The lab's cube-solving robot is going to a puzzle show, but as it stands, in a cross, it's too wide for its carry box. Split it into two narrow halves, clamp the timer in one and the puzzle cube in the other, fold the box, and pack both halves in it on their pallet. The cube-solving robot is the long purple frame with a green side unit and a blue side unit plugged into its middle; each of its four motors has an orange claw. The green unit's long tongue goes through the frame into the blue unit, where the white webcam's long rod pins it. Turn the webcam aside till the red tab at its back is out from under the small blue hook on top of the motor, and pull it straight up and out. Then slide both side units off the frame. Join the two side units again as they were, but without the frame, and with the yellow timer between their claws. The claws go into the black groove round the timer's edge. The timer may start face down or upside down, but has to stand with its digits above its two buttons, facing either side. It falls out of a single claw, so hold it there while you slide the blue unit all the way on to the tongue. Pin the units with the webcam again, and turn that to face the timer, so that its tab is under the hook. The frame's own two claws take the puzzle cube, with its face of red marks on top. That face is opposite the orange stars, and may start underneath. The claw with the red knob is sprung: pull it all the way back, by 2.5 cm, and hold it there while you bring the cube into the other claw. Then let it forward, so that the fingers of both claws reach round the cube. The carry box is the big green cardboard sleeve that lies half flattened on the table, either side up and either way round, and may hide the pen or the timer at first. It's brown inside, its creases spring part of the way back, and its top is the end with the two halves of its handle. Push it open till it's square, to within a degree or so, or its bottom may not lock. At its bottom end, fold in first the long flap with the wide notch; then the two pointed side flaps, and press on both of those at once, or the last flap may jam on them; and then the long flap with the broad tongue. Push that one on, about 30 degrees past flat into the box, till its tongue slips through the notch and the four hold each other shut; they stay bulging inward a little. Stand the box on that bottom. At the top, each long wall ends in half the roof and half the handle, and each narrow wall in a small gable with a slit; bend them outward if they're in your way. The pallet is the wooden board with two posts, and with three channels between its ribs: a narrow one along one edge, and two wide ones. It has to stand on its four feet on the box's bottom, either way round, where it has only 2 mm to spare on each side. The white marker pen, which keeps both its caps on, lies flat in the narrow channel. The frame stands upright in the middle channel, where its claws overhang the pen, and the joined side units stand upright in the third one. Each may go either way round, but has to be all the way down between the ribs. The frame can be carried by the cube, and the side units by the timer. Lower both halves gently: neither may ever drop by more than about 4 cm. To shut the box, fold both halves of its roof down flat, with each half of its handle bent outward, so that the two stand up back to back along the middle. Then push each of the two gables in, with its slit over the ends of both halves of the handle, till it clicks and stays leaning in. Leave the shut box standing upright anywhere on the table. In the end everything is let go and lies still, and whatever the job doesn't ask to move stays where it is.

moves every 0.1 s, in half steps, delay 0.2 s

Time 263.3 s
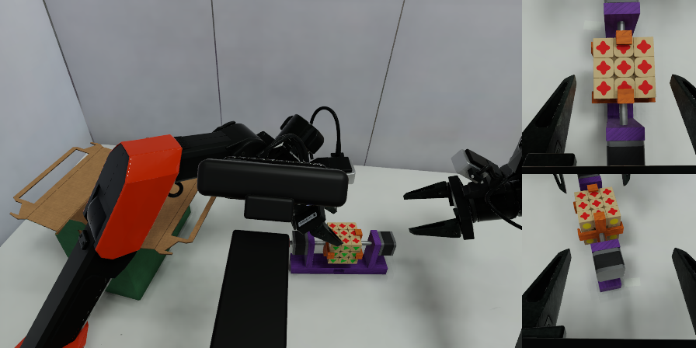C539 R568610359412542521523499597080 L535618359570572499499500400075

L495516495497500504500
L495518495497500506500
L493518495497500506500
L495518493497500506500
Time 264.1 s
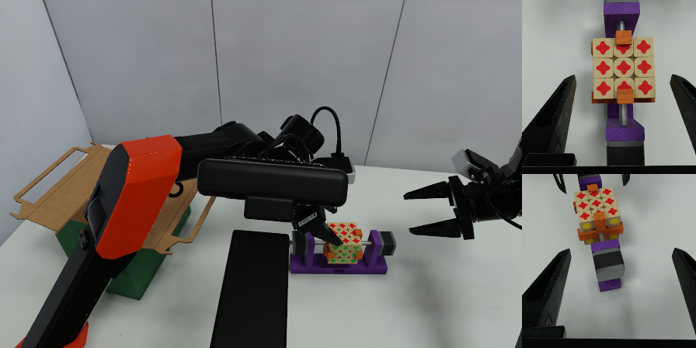C539 R568610359412541521523499597080 L536618359569572499499500400075

L505530493497500506500
L519546494497500506500
L527558491495500507500
L527566491495498509500
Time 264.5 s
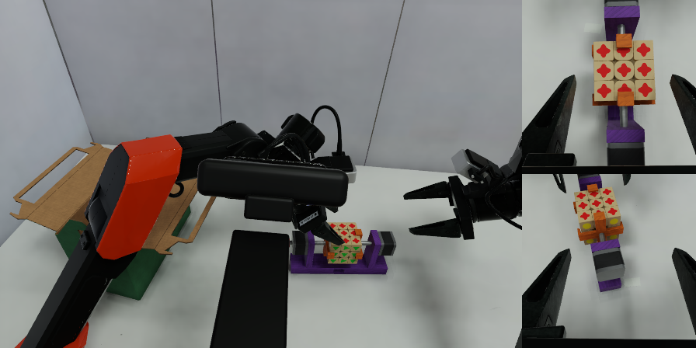C539 R568610359412541521523499597080 L537618359570571499499500400075

L513550492495498507500
L501532490495502507500
L495522491495502507460
L495520493497500506460
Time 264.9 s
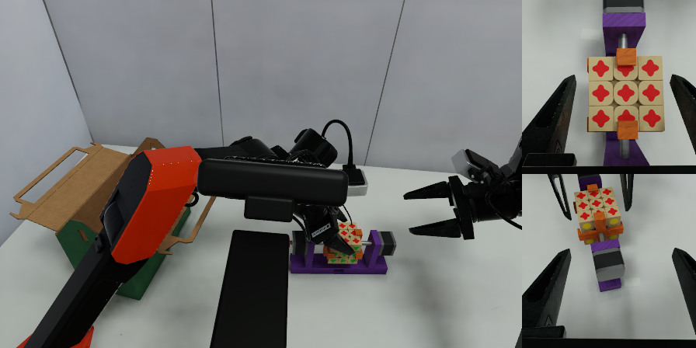C539 R568610359412541521523499597080 L541624359570572500500500400075

L495520493497500506460
L495520493497502506460
L495518493497502506460
L495520493495500507460
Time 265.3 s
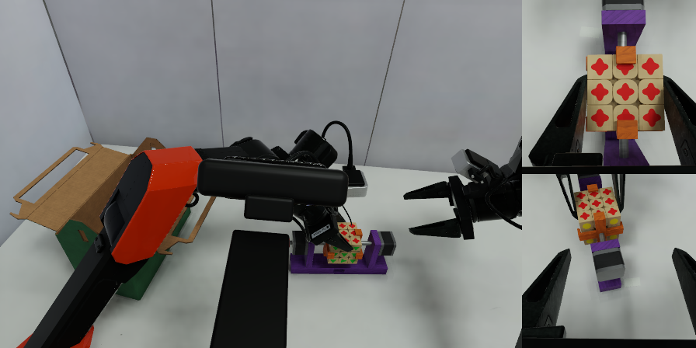C539 R568610359412541521523499597080 L541624358569572500500500400055

L495520493495500507490
L495520493497502506490
L495520493497502506490
L495520493497500506490
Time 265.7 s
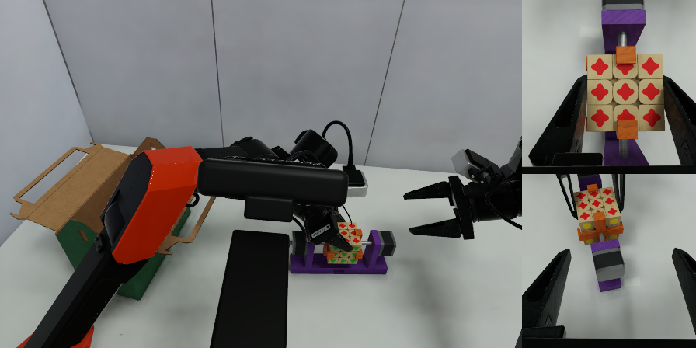C539 R568610359412541521523499597080 L541624358569572500500500400055

L483500490495500507490
L471482489497502506490
L462466488497502504490
L465450490
L461424495499494494490
L462402499501490488490
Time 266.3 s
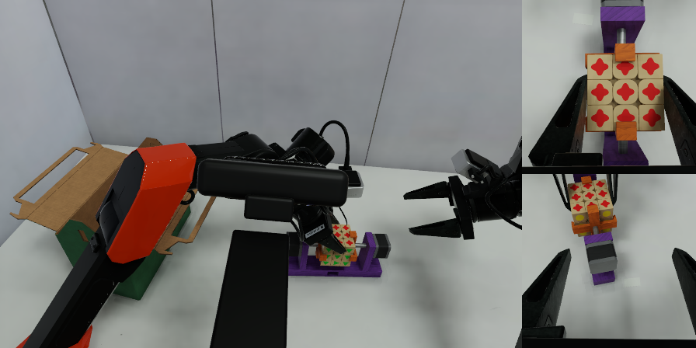C539 R568610359412541521523499597080 L537623356565576497499497400055

L458384499500484482490
L454382501500480480490
L448384500500478480490
L442390501500478482490
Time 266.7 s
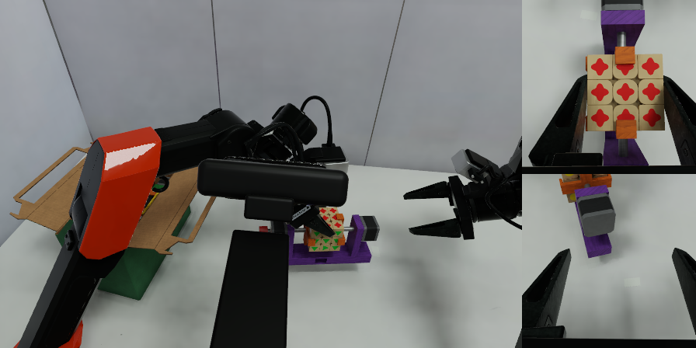C539 R568610359412541521523499597080 L530610356568573501508495400055

L434396500498474484490
L430400500498472484490
L424406501498470486490
L418410502497470488490
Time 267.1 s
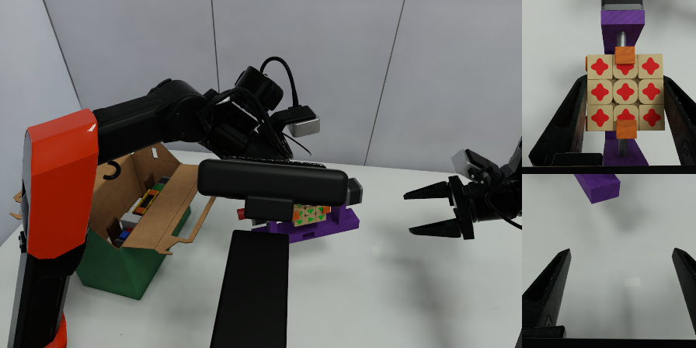C539 R568610359412541521523499597080 L519593357573568512525491404055

L420422502497472490490
L426432503499472490490
L440444503501478492490
L436452504499478494490
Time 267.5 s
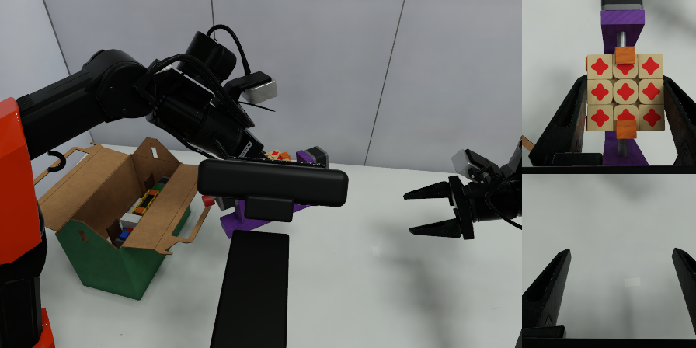C539 R568610359412541521523499597080 L505581358571566524544486411055

L430454506499474494490
L434458506499476494490
L434458504502476496490
L430462506502474498490
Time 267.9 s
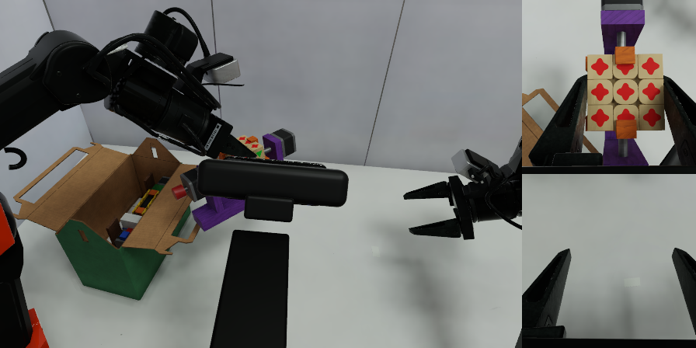C539 R568610359412541521523499597080 L492576360566567534558483420055

L434468508502476498490
L433472510502476498490
L427476511502476500490
L431480510502476500490
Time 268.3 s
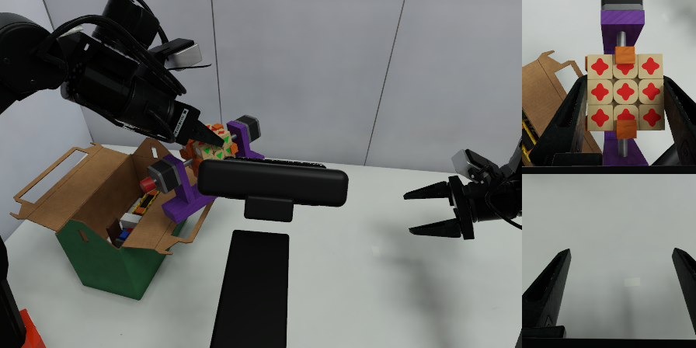C539 R568610359412541521523499597080 L480572362559568543570483431055

L431484514502476500490
L429488514502476502490
L433494516502478504490
L436498518504478503490
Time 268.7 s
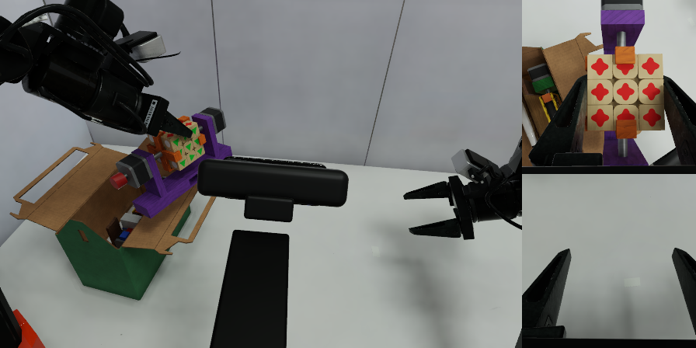C539 R568610359412541521523499597080 L467571364549570551581485444055

L432506520505478505490
L436508520505480505490
L438512521505482505490
L441516525507484505490
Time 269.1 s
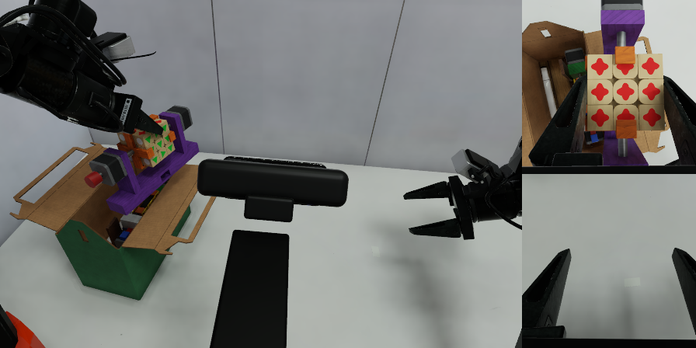C539 R568610359412541521523499597080 L454573368537572558589489456055

L444518523505484505490
L467508512504490503490
L477506511504494502490
L477506513506494501490
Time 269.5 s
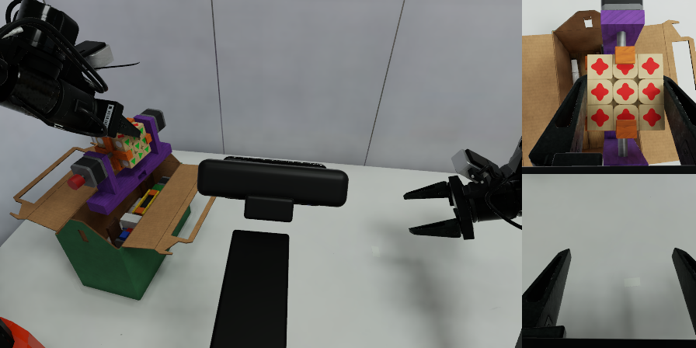C539 R568610359412541521523499597080 L443577373527573562594494466055

L473508513504492503490
L479506511504494503490
L483502510506496501490
L487502508506498501490
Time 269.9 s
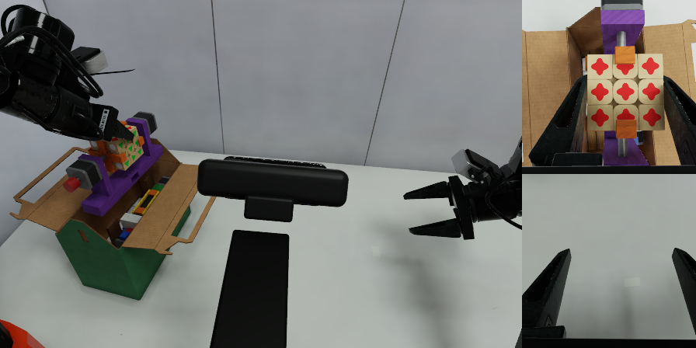C539 R568610359412541521523499597080 L440580375523574564595496469055

L487502506504498502490
L487500506504496502490
L487498508
L493498505
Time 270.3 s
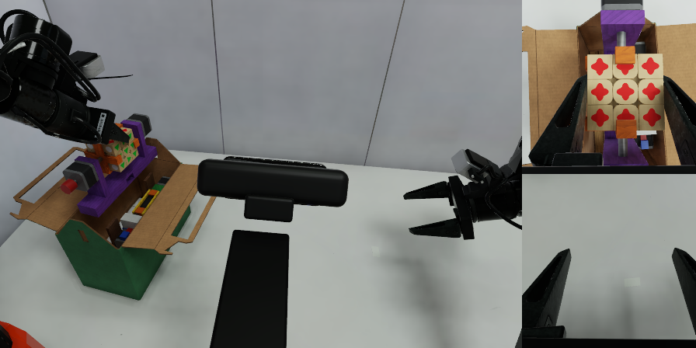C539 R568610359412541521523499597080 L437582376521573565596498471055

L496494502
L500492500
L500490500
L500490502
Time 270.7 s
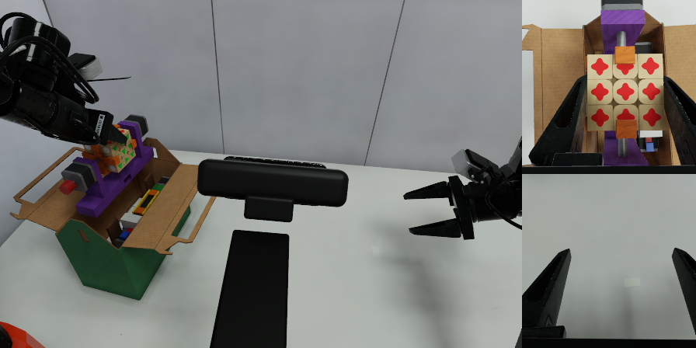C539 R568610359412541521523499597080 L435582377519573565596499473055

L500492502
L500492502
L500490502
L500490500
L500492500
L500492500
L500492500
L500490502
L500490502
L500492502
L500492500
L500492502
L498502498502498500490
L495510495500496500490
L495520491498496500490
L497522490498496500490
L497524494502496500490
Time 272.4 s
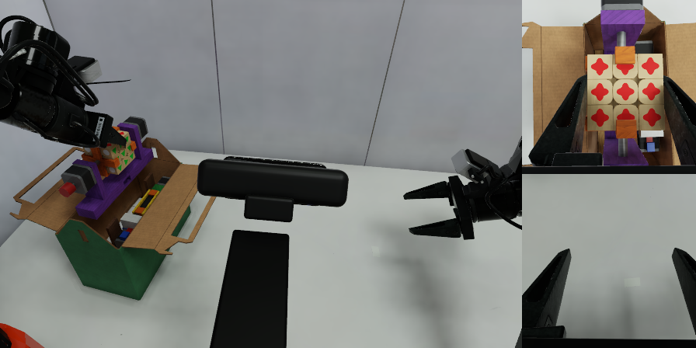C539 R568610359412541521523499597080 L435584377519574565596499473055

L498526498
L502536498
L502544496
L502552496
